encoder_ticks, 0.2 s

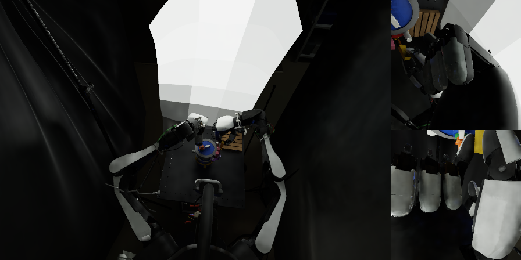R joints 6 -98 133 60 -84 -135, 492 -70 193, -75 18 -64, -26 -96 4, 14, tips 39 92 66, 41 53 71, 22 74 4, 36 74 -10, 49 73 -28. L joints -21 -74 64 37 64 19, 471 52 251, -18 -36 -92, 98 -5 -18, 64, tips 22 -115 86, 21 -25 88, 23 -73 23, 40 -70 13, 57 -68 2. Camera -108 38 1168, 56 4 -83, 11 -99 3
2114,933,3564,2731,1095,510,14,39,92,66,41,53,71,22,74,4,36,74,-10,49,73,-28,1808,1204,2773,2467,2776,2269,64,22,-115,86,21,-25,88,23,-73,23,40,-70,13,57,-68,2

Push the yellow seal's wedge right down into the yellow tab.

2098,914,3595,2741,1080,496,0,39,92,66,41,53,71,22,74,4,36,74,-10,49,73,-28,1808,1204,2773,2467,2776,2269,70,22,-115,86,21,-26,88,23,-73,23,40,-70,12,57,-68,2
